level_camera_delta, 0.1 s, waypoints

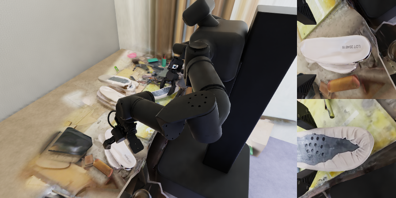R 120 777 1042, -37 90 -22, 51 0 -86, 89. L -150 695 520, -24 91 35, -82 0 -57, 108. Camera 806, 0 63 78, 100 0 0

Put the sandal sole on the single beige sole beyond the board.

R481483513500526500460 L500500500500500500500
